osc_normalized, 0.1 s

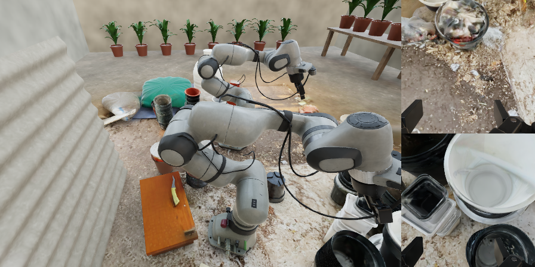R 348 -396 388, 46 -2 -89, 2 -100 3, 88. L 348 386 394, 47 -1 -88, -2 -100 0, 88. Camera -121 -803 932, -11 79 -60, 99 14 0

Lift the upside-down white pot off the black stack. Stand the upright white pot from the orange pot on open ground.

[0.000, 0.000, 0.000, 0.000, 0.000, 0.000, -1.00, -0.021, -0.074, -0.001, 0.012, 0.014, -0.062, -0.99]
